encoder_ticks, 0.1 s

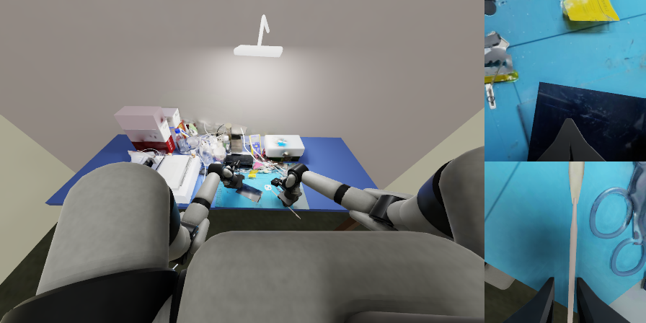R joints -21 29 -45 -86 32 73 -2, 425 -157 16, -2 0 -100, 59 -81 -1, 15. L joints -3 9 -12 -88 16 61 -17, 531 67 34, 31 -47 -82, -30 -87 39, 0. Torso joints 720. Base. Camera 62 61 698, 70 0 -72, 0 -100 0
1813,2373,1536,1074,2416,2880,2031,15,2016,2150,1909,1050,2233,2742,1850,0,720,0,0,2048

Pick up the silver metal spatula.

1811,2370,1536,1083,2416,2878,2028,16,2016,2150,1909,1050,2233,2742,1850,0,720,0,0,2048
